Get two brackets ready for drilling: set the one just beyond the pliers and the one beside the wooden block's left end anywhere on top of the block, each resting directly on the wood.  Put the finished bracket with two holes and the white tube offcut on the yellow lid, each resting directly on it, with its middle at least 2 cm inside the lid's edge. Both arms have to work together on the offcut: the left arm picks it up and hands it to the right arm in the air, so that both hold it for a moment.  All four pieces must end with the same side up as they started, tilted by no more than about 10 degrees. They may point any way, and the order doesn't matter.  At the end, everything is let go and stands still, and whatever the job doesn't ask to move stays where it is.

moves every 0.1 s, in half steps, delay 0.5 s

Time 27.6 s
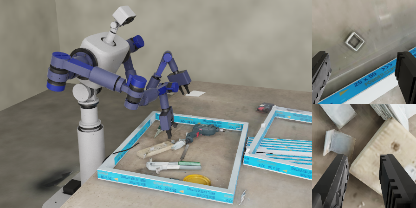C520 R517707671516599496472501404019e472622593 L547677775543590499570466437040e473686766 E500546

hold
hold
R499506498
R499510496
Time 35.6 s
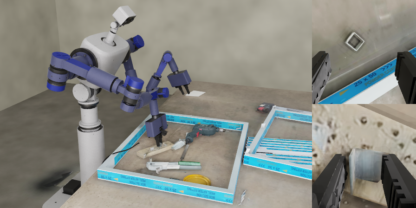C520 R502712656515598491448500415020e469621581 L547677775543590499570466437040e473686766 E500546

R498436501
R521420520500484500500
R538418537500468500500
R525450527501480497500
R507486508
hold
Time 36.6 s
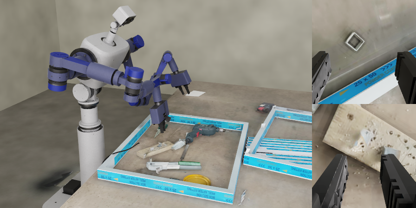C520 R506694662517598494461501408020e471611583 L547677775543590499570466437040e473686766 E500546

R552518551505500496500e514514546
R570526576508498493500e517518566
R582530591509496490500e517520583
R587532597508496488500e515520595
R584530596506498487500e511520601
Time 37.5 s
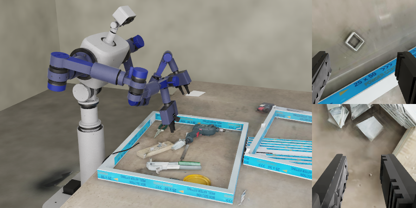C520 R523700678522597499462508408020e475615599 L547677775543590499570466437040e473686766 E500546

R520508531e495504538
R507502512e498502511
hold
hold
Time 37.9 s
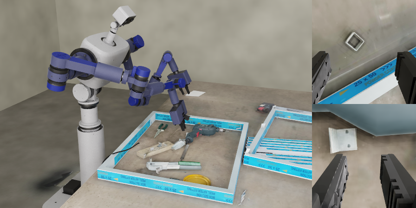C520 R539706696531595503465514407020e476618618 L547677775543590499570466437040e473686766 E500546

hold
hold
R500508500501500497500
R502514499
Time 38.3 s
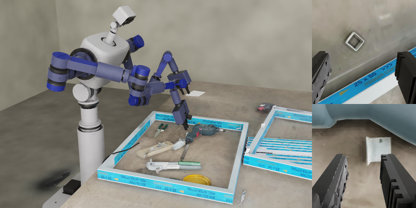C520 R543707701533594503467514407020e475619626 L547677775543590499570466437040e473686766 E500546

R503516501500498500500
R503516501
R501514502500498500500
R501512502
R502510499502498499500
R500510500e496518495
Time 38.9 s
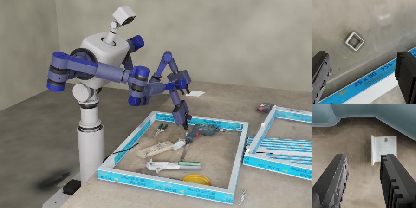C520 R543709702534594504468516407020e475620626 L547677775543590499570466437040e473686766 E500546

R500510500e496518500
R501506502
R503506501
R503506501
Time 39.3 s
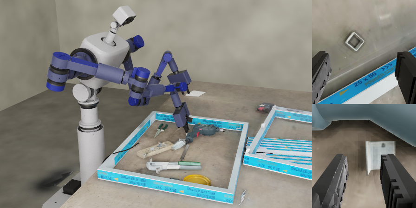C520 R544711702534594504469516406020e474622626 L547677775543590499570466437040e473686766 E500546

R500506500
R502506499
R502504499
R502504499
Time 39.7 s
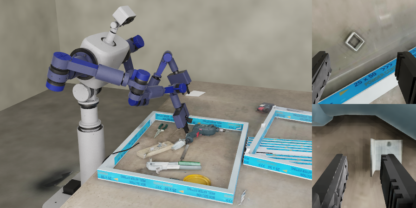C520 R544713702535594505470516406020e474624626 L547677775543590499570466437040e473686766 E500546

R503504501
R503506501e494516502
R500506500e494516500
R500506500
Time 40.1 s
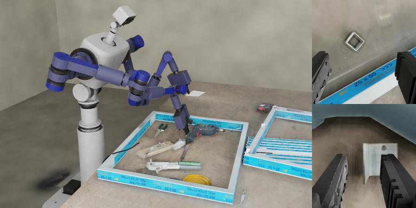C520 R544715701534594505469516406019e473625627 L547677775543590499570466437040e473686766 E500546

R503504501
R501504502
R500504500
R502504499
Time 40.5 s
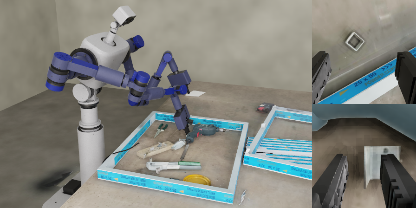C520 R545715702535594505470516406019e473626627 L547677775543590499570466437040e473686766 E500546

hold
hold
hold
hold
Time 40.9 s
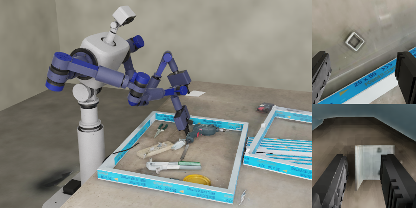C520 R545716702535594505470516406019e473627628 L547677775543590499570466437040e473686766 E500546

R500500500500498500481
R500500500500498500481
R500500500500500500491
R498500501500500500492
R500500500500500500492
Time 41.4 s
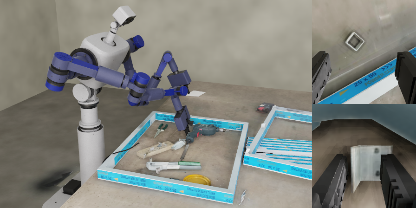C520 R545717701534594505469516406019e473627628 L547677775543590499570466437040e473686766 E500546

R484454498
R466408496
R483400468498516501492
R501412442495532504492
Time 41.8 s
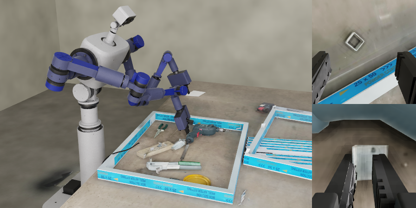C520 R546716702535594506471517406010e473627627 L547677775543590499570466437040e473686766 E500546

R509416430493534505492
R508416426495534504492
R507422424495536504492
R508422420495536504492
R505454453496520501492
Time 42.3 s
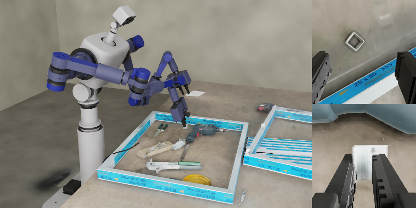C520 R541701698534594502462515409010e475620621 L547677775543590499570466437040e473686766 E500546

R503486486
hold
hold
hold
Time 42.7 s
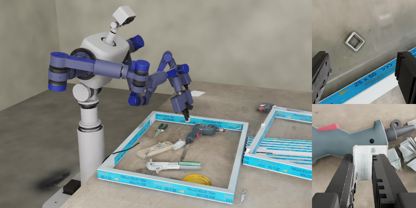C520 R542684682529595489439510421009e477610615 L547677775543590499570466437040e473686766 E500546

R516516459501506502492e498504479
R554556351500524504492e493514426
R578598213497544508492e481526368
R546568294496530506492e484518408
R525574251496536506492e471518395
R507600148496548506492e450524359
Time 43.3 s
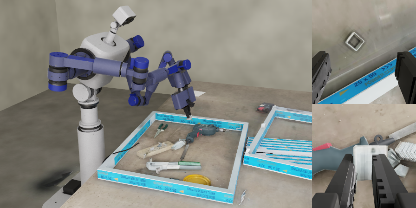C520 R544680677528595487434509426009e477607611 L547677775543590499570466437040e473686766 E500546

R496568243493536503492e462516401
R474548300494528502492e464510426
R471542325496522501492e467508436
R478522393496514501492e479504463
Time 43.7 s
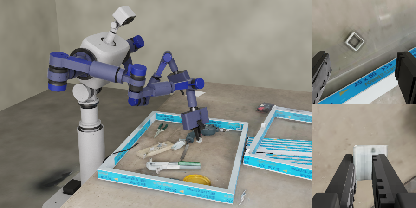C520 R555695633520596480418505443009e474611592 L547677775543590499570466437040e473686766 E500546

R493506481
hold
hold
hold
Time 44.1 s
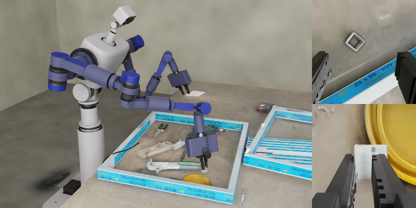C520 R553709580512595472407501464009e467614574 L547677775543590499570466437040e473686766 E500546

hold
R503500501
R503502501
R503504503
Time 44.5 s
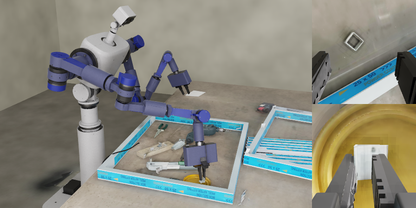C520 R550711570509595470405499469009e464614569 L547677775543590499570466437040e473686766 E500546

R503504501
R504504500
R504504500
R503506503
R503506503
R504504500
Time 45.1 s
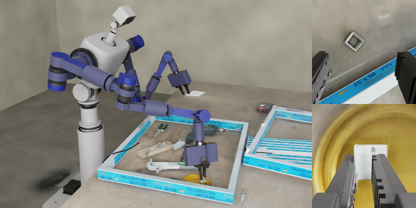C520 R551711571510595470405500468009e464614569 L547677775543590499570466437040e473686766 E500546

R504504500
R503504503
R503504501
R503504501
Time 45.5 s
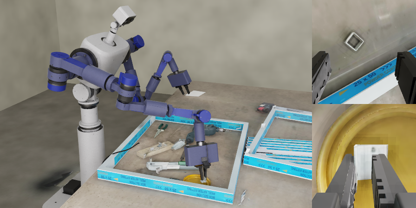C520 R551712571510595470405500469009e465615570 L547677775543590499570466437040e473686766 E500546

R503504501
R502504499
R500506500
R500506500
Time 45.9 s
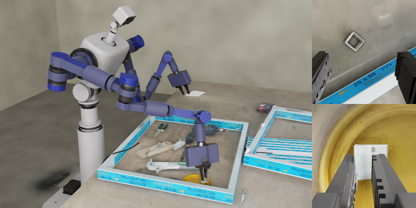C520 R552713571510595470405500469009e465615571 L547677775543590499570466437040e473686766 E500546

R501506502
R500500500
R500500500
hold
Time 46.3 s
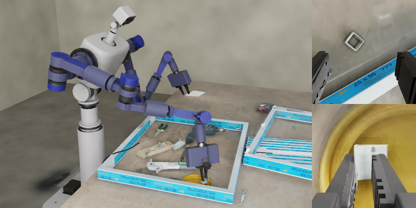C520 R552713571510595470405500468009e466616572 L547677775543590499570466437040e473686766 E500546

hold
R500500500500500500531
R500500500500500500531
R500502500500500500522
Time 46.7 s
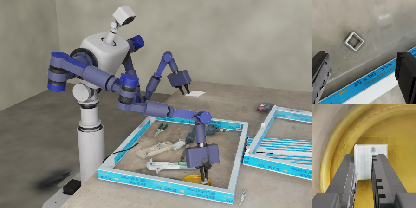C520 R553713572510595470405500468009e466616572 L547677775543590499570466437040e473686766 E500546

R501502502500500500505
hold
hold
hold
R500468500
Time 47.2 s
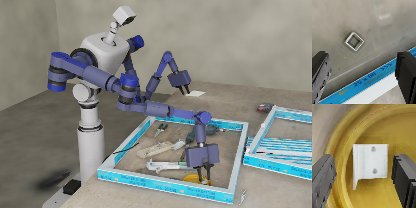C520 R553714572510595471405500468037e466616572 L547677775543590499570466437040e473686766 E500546

R500436500
R497418527513510499500
R492416550523522500500
R489416566528524500500
R488418573528524500500
R492452542515514501500
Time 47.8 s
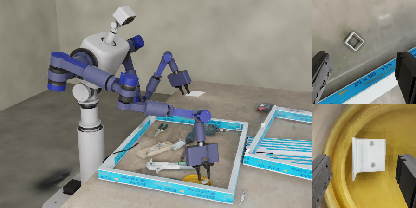C520 R552710573510595471405500467039e465614571 L547677775543590499570466437040e473686766 E500546

R499486509
hold
hold
hold
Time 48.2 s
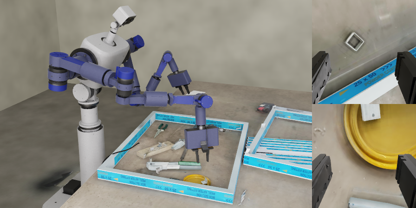C520 R550693584507599486402504483039e464607567 L547677775543590499570466437040e473686766 E500546

L504500499e503500503
L513500499499498498500e507504512
L525500497498498494500e510508526
L536500495497498493500e515512539
